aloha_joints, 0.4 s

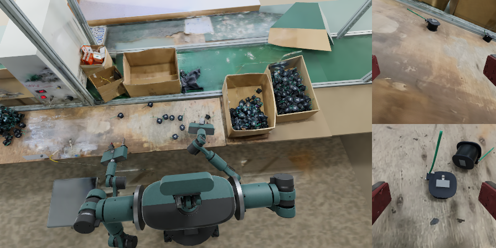R joints 116 -119 48 76 -37 -89 -129, 484 -131 64, 66 -11 -74, -18 -98 -1, 73. L joints -51 -98 106 -141 22 36 -25, 400 413 77, 93 -1 -37, 12 -94 31, 86. Camera -18 -1 1257, 39 -2 -92, -9 -100 -1
[-0.899, -1.718, 1.850, -2.459, 0.380, 0.629, -0.429, 1.00, 2.028, -2.072, 0.837, 1.334, -0.638, -1.555, -2.248, 0.85]

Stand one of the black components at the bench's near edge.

[-0.900, -1.714, 1.847, -2.464, 0.376, 0.632, -0.431, 1.00, 2.026, -2.042, 0.857, 1.295, -0.617, -1.496, -2.233, 0.67]
